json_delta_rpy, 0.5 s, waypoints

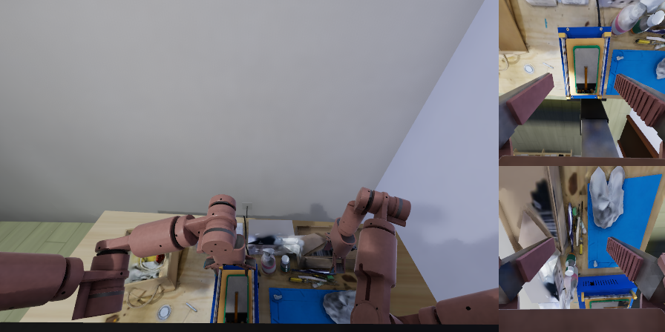R 388 -282 203, 0 -1 -100, -100 7 0, 73. L 321 55 256, 1 0 -100, -1 -100 0, 81. Base. Camera 57 -1 908, 77 0 -64, 0 -100 0

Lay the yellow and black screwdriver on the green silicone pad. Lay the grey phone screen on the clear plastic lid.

{"right": {"position": {"x": 4.0, "y": 77.9, "z": -116.8}, "rotation": {"roll": 0.8, "pitch": 0.7, "yaw": -1.8}, "grip": 0.32}, "left": {"position": {"x": -32.1, "y": -9.6, "z": -108.3}, "rotation": {"roll": 0.1, "pitch": 0.5, "yaw": 1.3}}}
